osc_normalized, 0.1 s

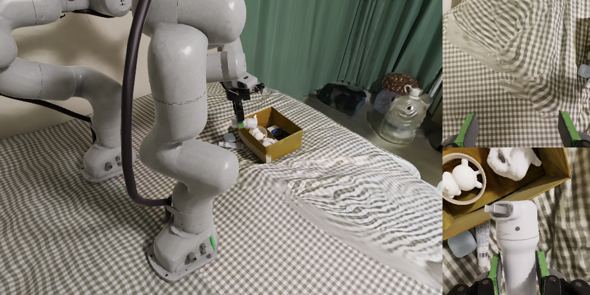R 415 -44 162, 7 -16 -98, -61 -79 9, 41. L 355 310 414, 51 1 -86, -4 -100 -4, 87. Camera -293 -703 808, 53 58 -63, 74 -68 -1

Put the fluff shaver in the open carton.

[0.139, -0.021, -0.006, 0.019, -0.011, 0.040, 0.98, 0.000, 0.000, 0.000, 0.000, 0.000, 0.000, -0.99]
